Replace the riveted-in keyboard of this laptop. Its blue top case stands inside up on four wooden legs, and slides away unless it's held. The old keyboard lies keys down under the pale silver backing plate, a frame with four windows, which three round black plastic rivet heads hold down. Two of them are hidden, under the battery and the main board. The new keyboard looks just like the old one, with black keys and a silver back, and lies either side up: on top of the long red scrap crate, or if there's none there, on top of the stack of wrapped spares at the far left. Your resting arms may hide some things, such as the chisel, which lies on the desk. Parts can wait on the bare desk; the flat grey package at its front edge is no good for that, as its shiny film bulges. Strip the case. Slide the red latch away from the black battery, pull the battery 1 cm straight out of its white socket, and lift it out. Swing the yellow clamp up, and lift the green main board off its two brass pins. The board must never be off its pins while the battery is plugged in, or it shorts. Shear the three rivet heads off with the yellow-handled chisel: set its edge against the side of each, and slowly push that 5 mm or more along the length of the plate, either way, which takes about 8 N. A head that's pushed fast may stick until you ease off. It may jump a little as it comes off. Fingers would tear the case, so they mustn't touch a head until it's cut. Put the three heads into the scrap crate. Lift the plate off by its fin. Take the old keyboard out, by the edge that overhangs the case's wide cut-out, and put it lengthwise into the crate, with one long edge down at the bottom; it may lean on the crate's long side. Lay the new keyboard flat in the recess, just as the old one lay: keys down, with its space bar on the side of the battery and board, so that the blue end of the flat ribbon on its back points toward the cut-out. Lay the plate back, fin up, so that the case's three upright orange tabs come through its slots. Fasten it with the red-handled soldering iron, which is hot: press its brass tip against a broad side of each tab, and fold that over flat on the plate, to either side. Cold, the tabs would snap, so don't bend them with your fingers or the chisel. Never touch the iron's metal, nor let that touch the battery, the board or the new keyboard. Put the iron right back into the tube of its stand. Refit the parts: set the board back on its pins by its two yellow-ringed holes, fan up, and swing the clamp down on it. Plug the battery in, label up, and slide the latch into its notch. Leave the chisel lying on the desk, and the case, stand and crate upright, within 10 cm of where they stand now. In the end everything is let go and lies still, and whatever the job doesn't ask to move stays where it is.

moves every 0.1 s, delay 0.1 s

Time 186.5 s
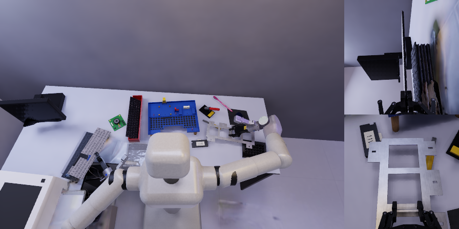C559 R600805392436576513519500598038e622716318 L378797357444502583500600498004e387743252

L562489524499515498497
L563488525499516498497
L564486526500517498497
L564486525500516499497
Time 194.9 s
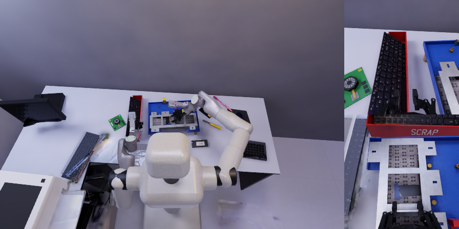C559 R497794414436577496494500600038e588723357 L435790407495553585600500506025e430785280

R499500500 Le492499502
hold
hold
hold
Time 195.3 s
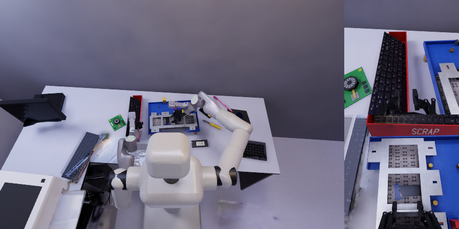C559 R496794414436577496494500600038e588723357 L435790408495553585600500506025e429785280

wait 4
R501501501
R502502502
R502503502
R501504500
R499505499
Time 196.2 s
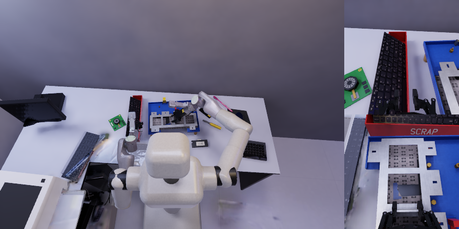C559 R497795414436577496494500600038e588724357 L435790408495553585600500506025e428785280

R499506499
R500505499
R501504499
R501504499
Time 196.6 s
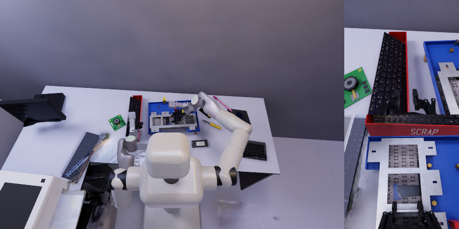C559 R497795414435576496494499600038e588724357 L435790408495553585600500506025e428785280

R501504499
R501504499
R501504499
R501504499
R501504499
R501504499
R501504499
R501504499
R501504499
R501504499
R501504499
R501504498
R502504498
R502504497
R502504497
R502504498
R502503498
hold
